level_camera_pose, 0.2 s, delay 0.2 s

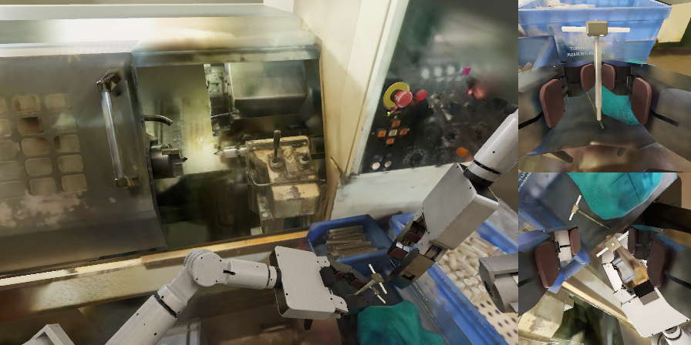R 347 566 352, -25 97 -6, -45 -17 -88, 79. L 296 656 341, 90 42 13, 13 4 -99, 18. Base. Camera 797, 0 60 80, 100 0 0
R587642338475597494455483412079 L574664335590542513513504401018 B500500500

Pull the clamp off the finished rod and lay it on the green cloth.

R588642338470595493435474428072 L577668335590542513513503401018
